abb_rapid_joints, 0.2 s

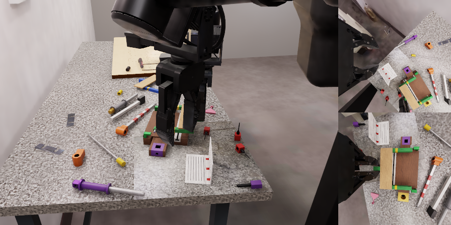R joints -76 -31 106 -116 -152 2 -74, 283 -18 64, -2 0 -100, 7 -100 0, 16. L joints -101 71 -105 -117 144 70 56, 310 276 180, 1 -1 -100, -50 -87 0, 61. Camera 242 755 499, 16 -86 -48, -98 -18 0
T_ROB_R: MoveAbsJ [-75.9,-30.7,106.0,-116.5,-151.9,2.3,-74.2], vmax, fine, tool0;
T_ROB_R: g_MoveTo 16.0;
T_ROB_L: MoveAbsJ [-101.3,71.5,-104.9,-117.4,143.8,70.5,56.2], vmax, fine, tool0;
T_ROB_L: g_MoveTo 61.1;

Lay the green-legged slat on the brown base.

T_ROB_R: MoveAbsJ [-75.4,-30.3,106.8,-115.3,-151.0,3.0,-73.0], vmax, fine, tool0;
T_ROB_R: g_MoveTo 0.0;
T_ROB_L: g_MoveTo 60.4;
